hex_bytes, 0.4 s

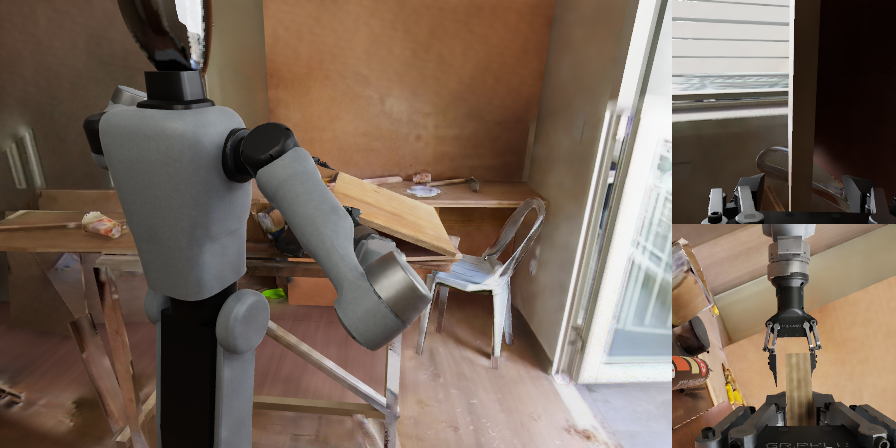R 1 395 1135, -28 -7 96, 37 -93 4, 17. L -23 397 1466, 92 36 17, -36 93 -3, 58. Camera 572, 0 36 93, 100 1 0

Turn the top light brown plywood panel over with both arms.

7FD8017FD800800800FFF7F9804A648177F28019AC
